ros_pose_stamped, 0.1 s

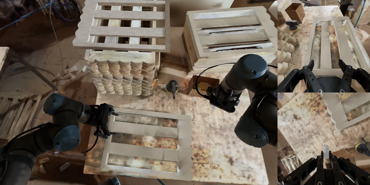R 468 -128 129, -1 -8 -100, 47 88 -7, 22. L 353 338 83, -3 -58 -81, -100 5 0, 87. Camera 194 203 829, 40 4 -91, 5 -100 -2
right_pose: {position: {x: 0.4678, y: -0.1283, z: 0.1288}, orientation: {x: 0.244, y: 0.969, z: -0.038, w: 0.005}}
right_gripper: {position: 0.0220}
left_pose: {position: {x: 0.3528, y: 0.3377, z: 0.0827}, orientation: {x: 0.654, y: -0.692, z: 0.211, w: 0.221}}
left_gripper: {position: 0.0872}

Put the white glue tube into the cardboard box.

right_pose: {position: {x: 0.4743, y: -0.1279, z: 0.1281}, orientation: {x: 0.234, y: 0.971, z: -0.039, w: 0.005}}
right_gripper: {position: 0.0000}
